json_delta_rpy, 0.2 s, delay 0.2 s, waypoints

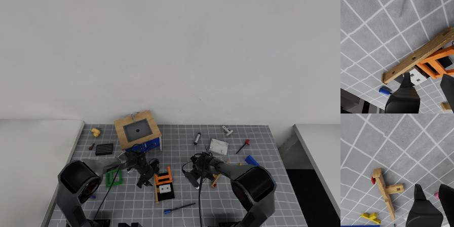R 268 -183 75, 21 -12 -97, 76 65 8, 29. L 224 56 76, -7 -31 -95, 81 -57 12, 46. Camera -78 -27 965, 63 1 -78, 1 -100 0

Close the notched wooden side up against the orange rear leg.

{"right": {"position": {"x": -18.1, "y": -73.5, "z": 8.8}, "rotation": {"roll": -9.4, "pitch": 8.7, "yaw": 9.3}, "grip": 0.30}, "left": {"position": {"x": 13.7, "y": 0.1, "z": -8.3}, "rotation": {"roll": 5.6, "pitch": -3.8, "yaw": -15.5}, "grip": 0.47}}
